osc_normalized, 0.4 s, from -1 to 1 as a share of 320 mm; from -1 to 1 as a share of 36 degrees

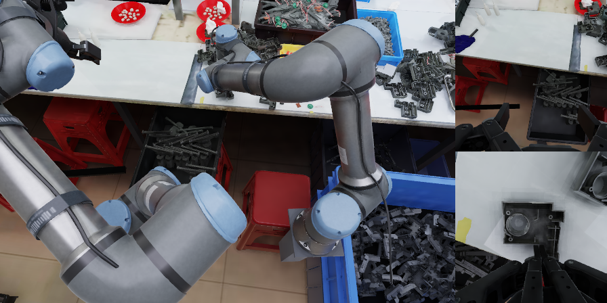R 601 -26 31, 0 0 -100, 27 -96 0, 2. L 375 364 440, 49 1 -87, -1 -100 -1, 88. Camera -187 -14 943, 48 0 -88, -3 -100 -1

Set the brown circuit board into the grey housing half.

[-0.002, -0.012, 0.040, 0.000, 0.000, 0.000, 0.47, 0.000, 0.000, 0.000, 0.000, 0.000, 0.000, -1.00]
